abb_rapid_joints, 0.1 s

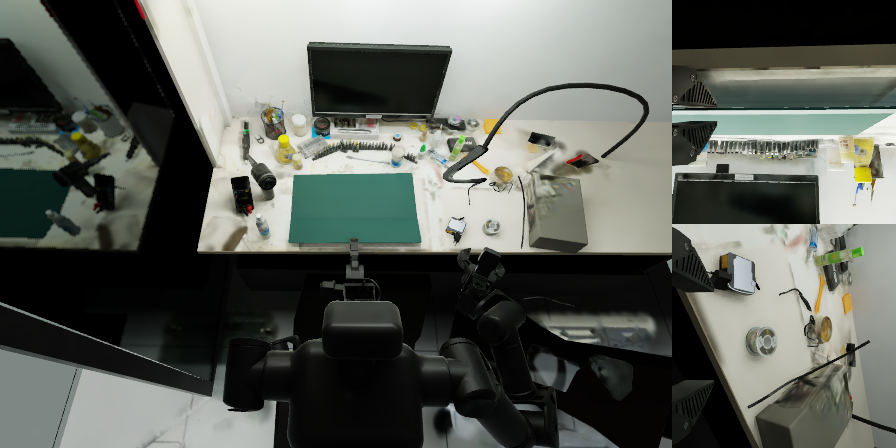R joints 28 -35 -26 -145 -81 45 -63, 403 -418 104, 74 -36 -57, -44 -90 0, 83. L joints -13 3 -68 -93 85 -71 29, 480 -10 32, 96 0 -27, 27 0 96, 13. Camera -98 38 1277, 46 1 -89, 2 -100 0
T_ROB_R: MoveAbsJ [27.6,-35.2,-26.4,-145.3,-80.7,44.8,-63.3], vmax, fine, tool0;
T_ROB_R: g_MoveTo 82.6;
T_ROB_L: MoveAbsJ [-13.4,3.3,-68.5,-92.8,84.6,-70.9,29.2], vmax, fine, tool0;
T_ROB_L: g_MoveTo 13.2;

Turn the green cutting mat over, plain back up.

T_ROB_R: g_MoveTo 83.5;
T_ROB_L: MoveAbsJ [-9.0,5.4,-71.9,-97.0,79.0,-73.9,32.0], vmax, fine, tool0;
T_ROB_L: g_MoveTo 45.2;
